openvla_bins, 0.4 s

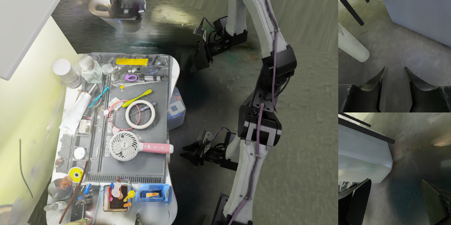R 99 -196 1083, -92 35 18, 5 -35 93, 82. L 61 156 1014, -94 -23 26, 34 -76 55, 26. Camera 814, 0 -29 -96

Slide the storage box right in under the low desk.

128 128 128 129 128 128 242 143 97 136 100 132 151 27
